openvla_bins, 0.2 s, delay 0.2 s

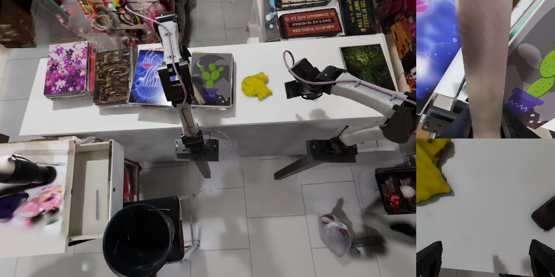R 381 -218 980, 3 -15 99, 97 -22 -6, 71. L -118 -305 997, 11 40 91, 87 -48 11, 21. Camera 1048, -5 -27 -96

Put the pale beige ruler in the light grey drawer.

136 127 134 135 132 141 206 110 135 127 128 128 132 27
